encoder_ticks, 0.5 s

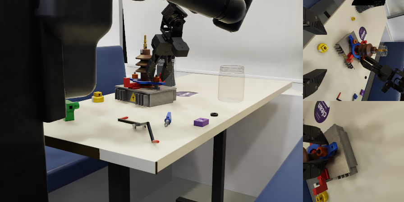R joints -72 -32 65 -98 75 -75 37, 462 4 104, 30 40 -86, -80 61 0, 38. L joints -79 125 -88 -137 64 16 -42, 313 302 204, 46 -64 -61, -81 -59 0, 84. Camera -680 -699 297, 83 53 -21, 54 -84 0
1231,1678,2790,936,2904,1198,2464,38,1144,3465,1048,493,2773,2225,1575,84

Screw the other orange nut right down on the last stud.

1056,1653,3034,917,3482,1381,1664,31,1144,3465,1048,493,2773,2225,1575,85
